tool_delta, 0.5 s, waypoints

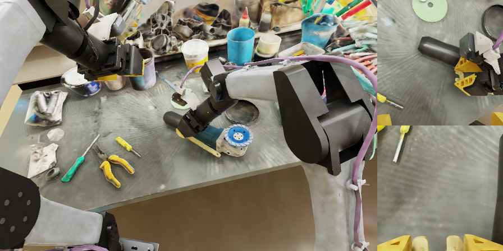R -52 511 431, -72 70 0, 37 39 84, 30. L -162 289 417, 33 82 47, 94 -26 -22, 62. Camera 588, -5 75 66, 100 7 0

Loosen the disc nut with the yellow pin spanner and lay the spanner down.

R537524430509531516470 L528551545463510488499
